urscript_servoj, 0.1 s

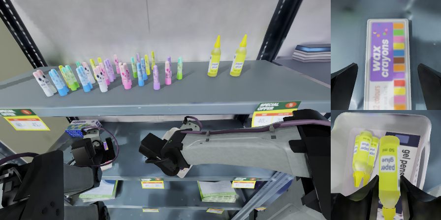R joints 63 90 59 -47 62 84, 255 -32 124, 83 -33 -45, -42 -90 -12, 29. L joints 26 71 9 40 2 2, 284 359 52, 85 36 -38, 39 -92 -1, 85. Camera -84 10 557, 82 7 -57, 6 -100 -3
servoj([1.0913, 1.5683, 1.0211, -0.8170, 1.0896, 1.4687]) # right
rq_move(171) # right
servoj([0.4507, 1.2354, 0.1488, 0.6920, 0.0436, 0.0324]) # left
rq_move(5) # left

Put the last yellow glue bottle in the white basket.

servoj([1.0727, 1.6612, 1.1131, -0.9488, 1.0999, 1.5738]) # right
rq_move(203) # right
rq_move(0) # left
